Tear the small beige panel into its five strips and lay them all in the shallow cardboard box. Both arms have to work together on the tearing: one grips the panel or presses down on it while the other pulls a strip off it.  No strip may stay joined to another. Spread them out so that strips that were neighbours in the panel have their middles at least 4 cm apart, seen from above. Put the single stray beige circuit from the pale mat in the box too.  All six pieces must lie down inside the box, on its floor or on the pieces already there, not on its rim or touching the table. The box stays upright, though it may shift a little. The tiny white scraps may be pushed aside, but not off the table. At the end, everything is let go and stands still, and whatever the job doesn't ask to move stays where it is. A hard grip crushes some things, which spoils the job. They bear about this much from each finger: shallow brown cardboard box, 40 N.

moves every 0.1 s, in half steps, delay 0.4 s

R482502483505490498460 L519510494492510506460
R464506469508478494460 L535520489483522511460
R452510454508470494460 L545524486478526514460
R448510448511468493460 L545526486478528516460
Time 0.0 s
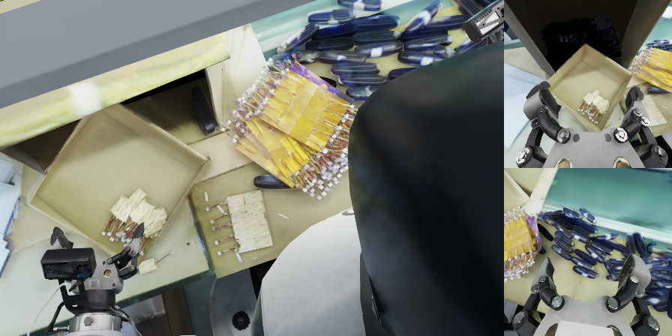C581 R587725343454559567581496559121e644696228 L437714262493529596600498508120e490673146

R469508468506482496460 L528514493489516509460
R467510468503480497460 L529514491489516509460
R453508457508470494464 L542522487481524513467e461468489
R446510448511468493478 L551524486478528514481e449464487
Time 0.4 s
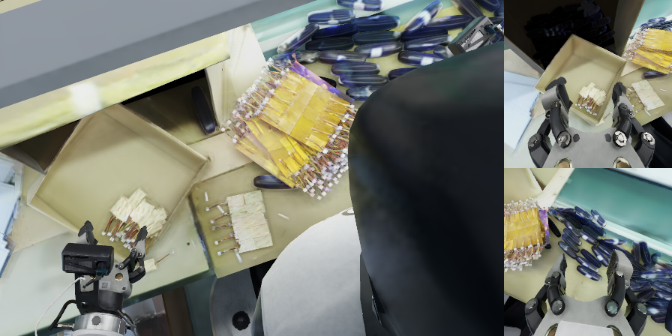C581 R580726336446556562570488571070e645694226 L444718260504540592600506493069e487670145

R447510446511468493491 L552526484478530514493
R467508466506480496500 L530516491487518506500
R467508468506480496500 L530514493487516506500
R453508457511470493500 L540522488481524513500
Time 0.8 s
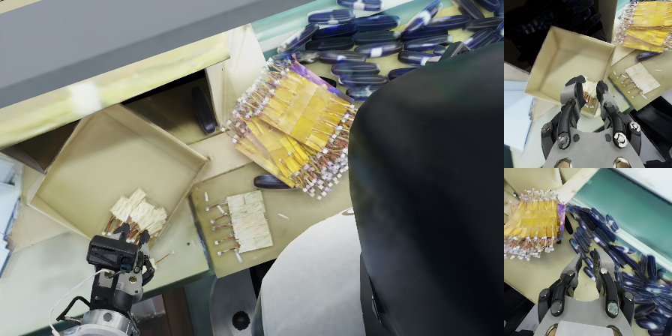C581 R572728328437555555555481581016e647692224 L451722259513551585597513478017e482666143

R467504468505480498500 L532512494489518509500
R467506468505480498500 L530514493489518507500e456486504
R454508455511472493500 L535524489481524513500e438486508
R467506468506480496500 L528514493487518508500
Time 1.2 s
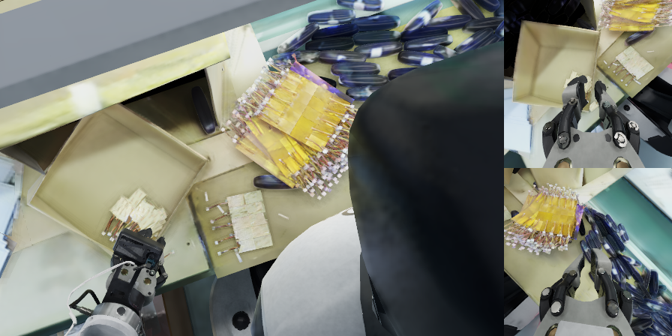C581 R564730320431555547538473588011e648690224 L458727257521563575591516461013e475663142

R465504467505480498500e521488526 L529514495490520505500
R453506457510470495500e527486539 L533524490485528507500
R467506466506478496500 L522514497490520503500e440492520
R467504468506480496500 L526518498490518505500e432492527
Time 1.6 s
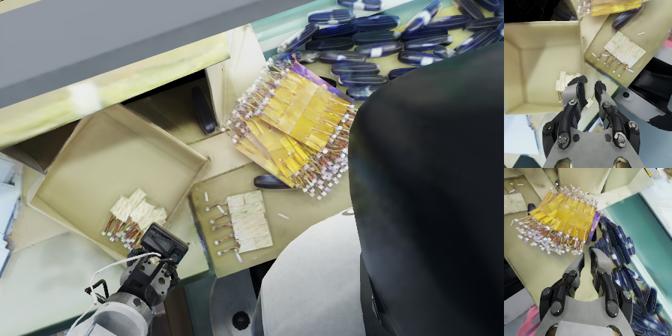C581 R557732311425555537521466592011e651688227 L464730255526572564582518446013e464661144

R455506459511472493500 L535536489482526511500
R466500469507480498500 L527522494487518506500
R466500469507478498500e515494543 L523522500489516509500
R453506457511470493500e515498562 L530538493482520517500e433522555
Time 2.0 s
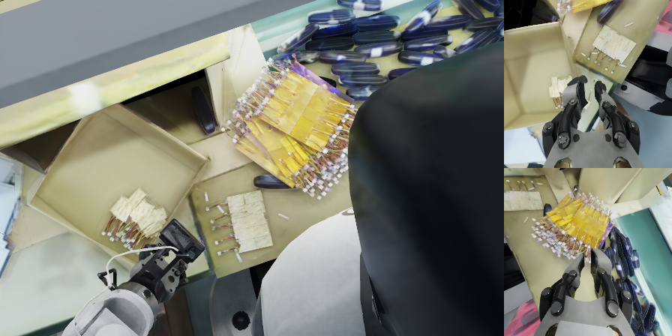C581 R551733305422556529507462592011e654687232 L469734254531578554574516434013e456661147

R468504470508480494500 L523522500490516509500e447512543
R466502469508480496500 L523522501490518509500
R455508457511470493500 L520540496482522515500
R447510452513466494500 L525546500480528516500
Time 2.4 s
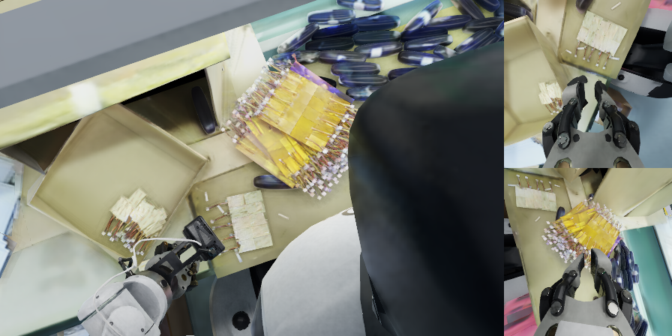C581 R543735296420558517486455588011e656687240 L475742253529588537562512422013e444664155

R445512456513466494500e481524568 L525548502480528514500
R445520456510470495500e476526566 L521540507483524511500
R449526457511472493500 L519534506487520508500e493548559
R457522464508478496500 L515526507492516506500e485528552
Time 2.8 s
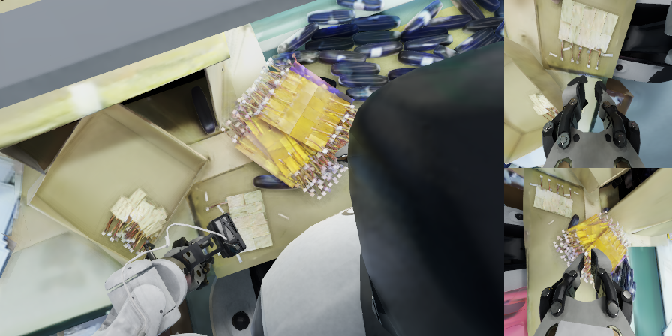C581 R535737288420560506468450580011e654691249 L480750251525594521548507412013e436671166

R455522466507478498500e467524542 L505514504496508505500
R454530461508476494500e462524550
R458528467510478495500 Le483490513
R457528466510476497500 Le478484516
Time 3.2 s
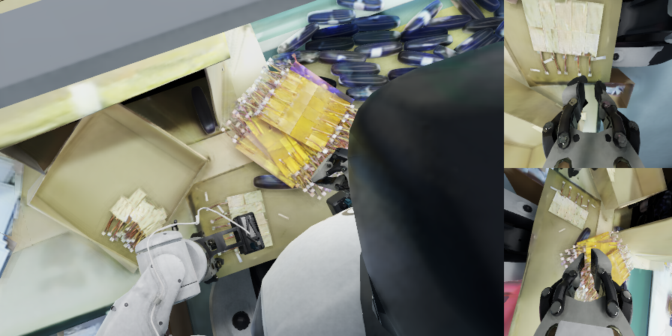C581 R526742280423564495451446569011e648697259 L484758252521597508534500406013e435682176

R453536463508474494500e452520549
R463530473506480496500e460510554
R468534481508482496500
R470538483507486498500 Le483486513
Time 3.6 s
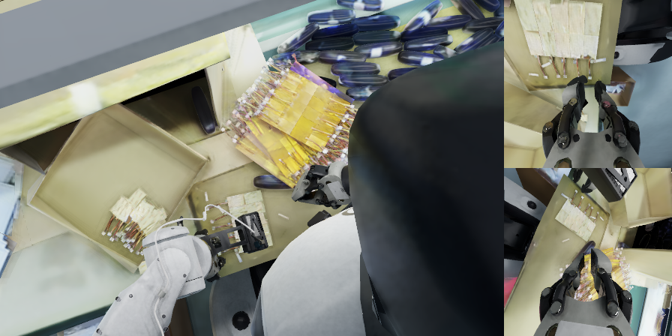C581 R520747274427567487440445557011e641701266 L484758253520598507533500406013e433682180

R472536482503488497500 Le480486514
R479530487503490497500e473498542
R482522490503492499500e480490546
R491520495503492497500
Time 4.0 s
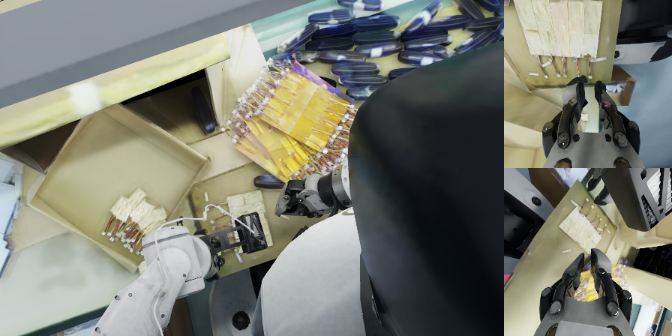C581 R512756268431570480430444544011e632704275 L485758253520598507533500406013e431681181

R491518497503494499500
R489514494
R493512496503496499500e489492526 Le488490511
R493510496e488490530 Le488490511
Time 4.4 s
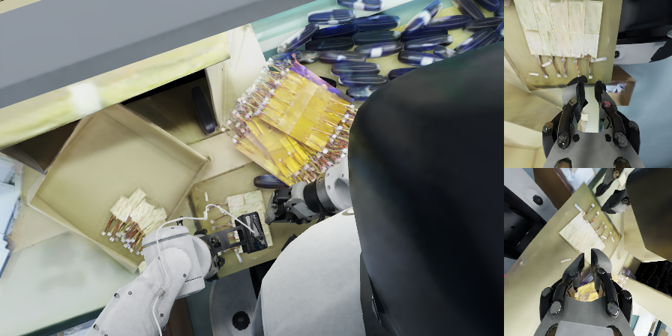C581 R509761266434571477427444539011e628705280 L484758253520598507533500406013e430680182

R496510501503496499500
R496512499
R495508496500496500500
R497504497e492494516
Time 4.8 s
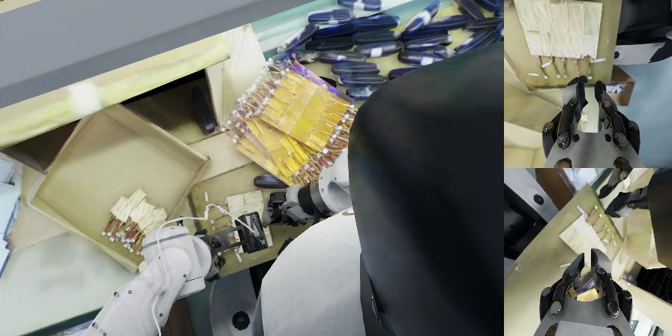C581 R507763265434572476426444536011e625705283 L484758253520598507533500406013e429679183

Re495494513
hold
hold
hold
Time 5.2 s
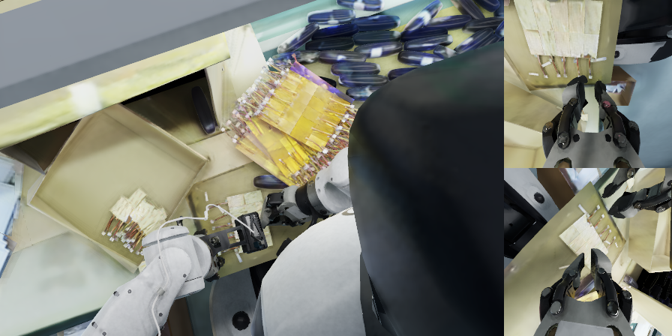C581 R507765265435572475425444535011e624704285 L484758253520598507533500406013e428679183

L504512501
L505522504
L508520503
L506516502
L506514502
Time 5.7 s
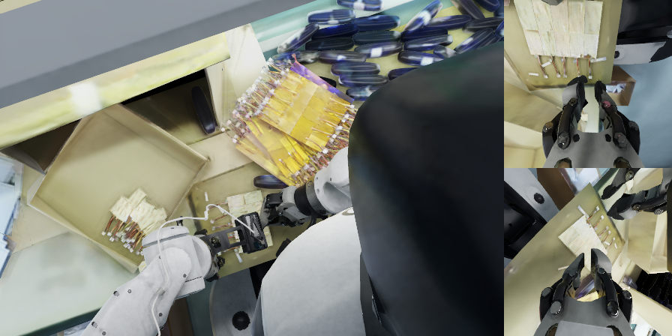C581 R506765265435572475425444535011e623703286 L484759253519598507533500406013e429679184

L506514502
L506508502
L504508501
L504512501e497500508
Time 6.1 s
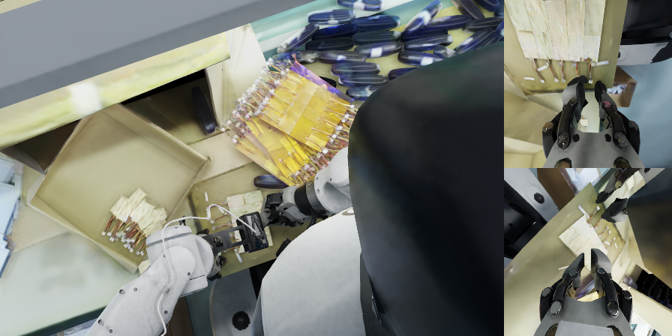C581 R506765265435572475425444535011e623703286 L485762253520598507533500406013e430681184

L504514499e497502508
L500508500
hold
L498504499
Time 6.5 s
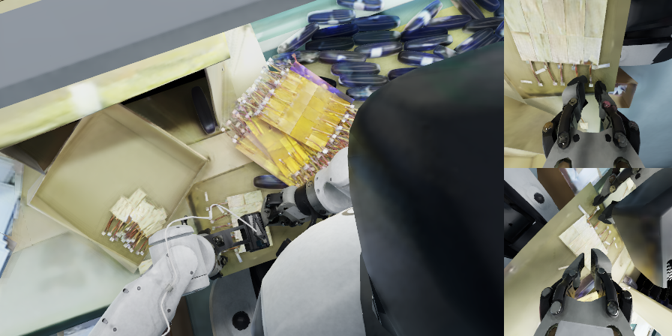C581 R506765265435572475425444534011e623703286 L486765253520598507533500406013e431683184

L498504499
L496504499
L496504499
L496504499
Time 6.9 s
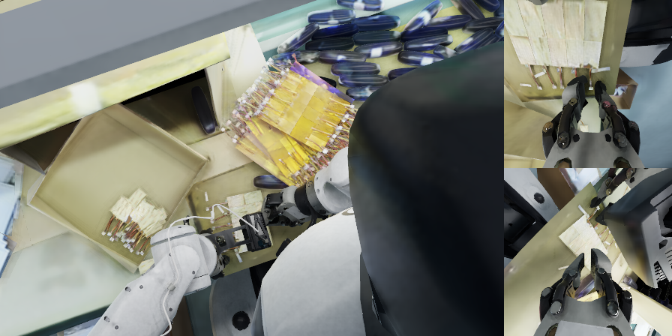C581 R506765265435572475425444534011e623703286 L486765253520598507533500406013e430683185

L496504499
L496504499
L498504499
L498504499
L496504499
L496504499
L496504499
L496504499500498500487
L496506499500498500487
L497504497
L497504497
R489512496 L492502499499490502500
R477524492 L485500501499482502500
R470526488e467506510 L480500502499480502499
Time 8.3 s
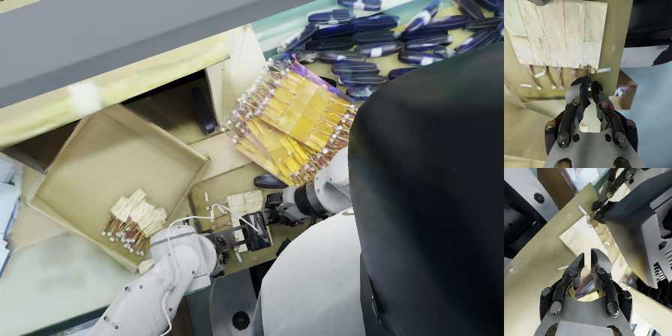C581 R506765265435572475425444534011e623703286 L486765254521597508533500406002e430683185

R471526486e466506512 L480500504499480502499
R484524492 L489500501497490501499
R493522496 L496500499
R497512497 L497496497485500493499
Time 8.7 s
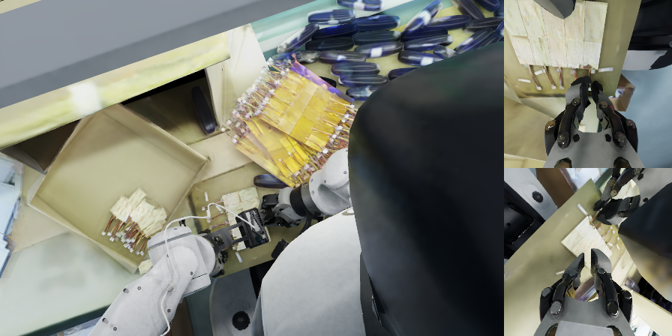C581 R504768264435572475425444535011e621705286 L485765254520597509541500409002e430682184

R501510498 L496494492473500487499
R504510501 L493490496469500485499
R505510504 L491486495469500485499
R505510504 L487484494484500492499
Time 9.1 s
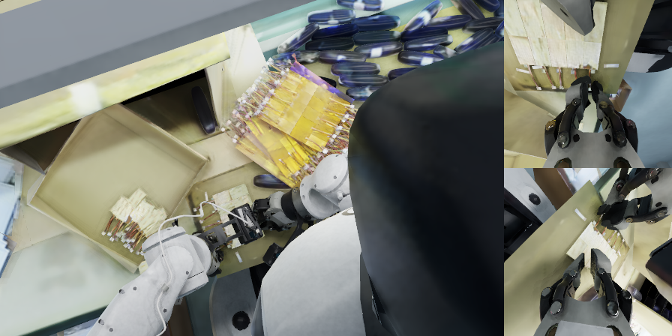C581 R500771262434571475425443535010e617705287 L483765253521598505547494412002e430682185

R505508504 L487484494e474470508
R505508504 L487480487516500508499e470448481
R505508504 L487476487530502517499
R509498503e504492512 L499480483521502512499
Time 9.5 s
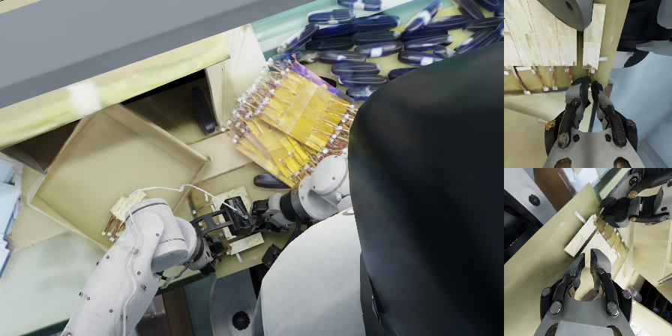C581 R500772262434571474425443535010e616705287 L482764252531594486546473415002e429683189

R513492505e508488513 L505486487511502504499
R513488506 L500492494509502503499
R506486502 L499494496509500505499
R502484501 L501494496507500504499
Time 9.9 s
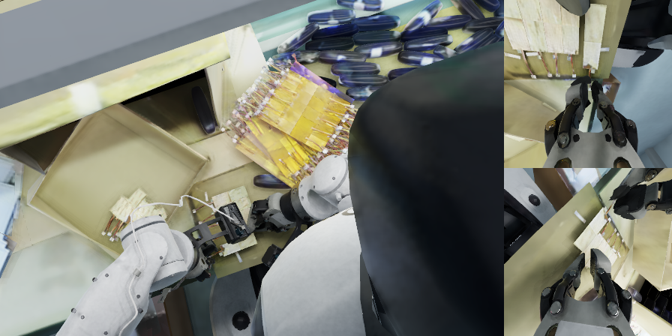C581 R500771262434571475425443535009e616705288 L479760250524597499548487413002e425675186

R504486501 L501494496506500502499
R504486501 L501494498506500502499
R504486501 L499496497506502502499
R502488501 L501496498504502501499
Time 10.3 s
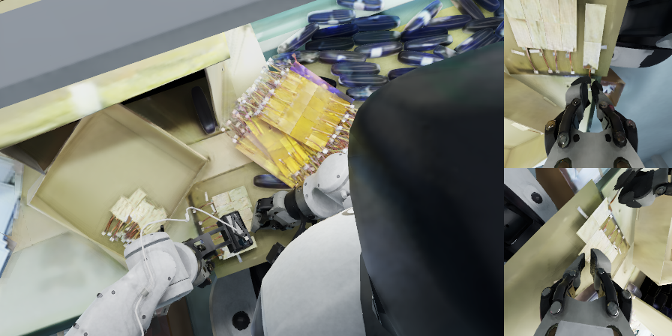C581 R503770263435572475424444534009e618704289 L479758249521598505548495412002e423670184

R500494500
R498496499e497494509
R498496499e497494509
hold
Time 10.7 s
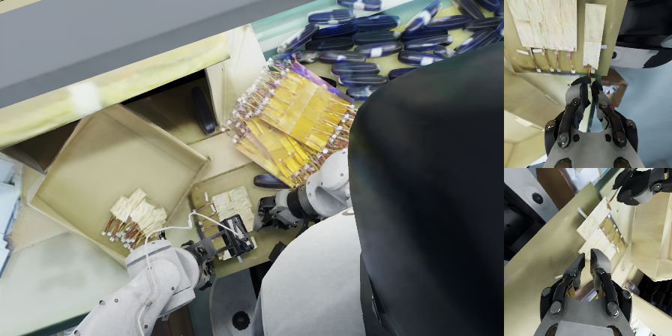C581 R504768264435572475424444534009e619703290 L479757248519598509547499412002e423668183

hold
hold
hold
hold
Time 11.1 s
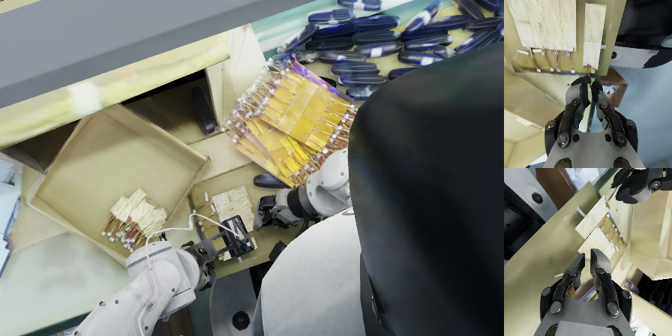C581 R504767264435572475425444534009e619702291 L479757248519598510547499412002e422667183

L489482509502494501499
L477462518504490499499
L460440531507484498499
L447426537507480498499
L442438541506482500499
L444458540506484500499
L445466538506484500499
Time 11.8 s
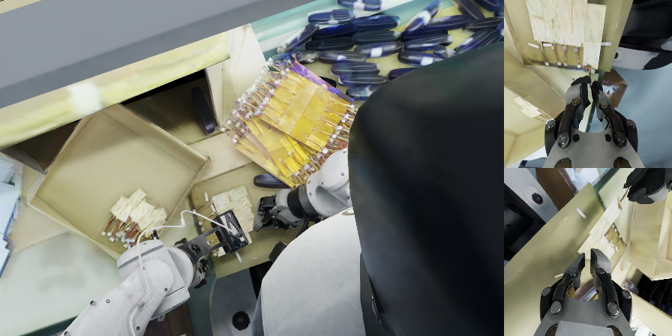C581 R504767264435572475425444534009e619702291 L476751251519597512553500415002e420661184

L437478542506484500499
L434488545506482500499
L433494547506480500499
L458496530504488501499
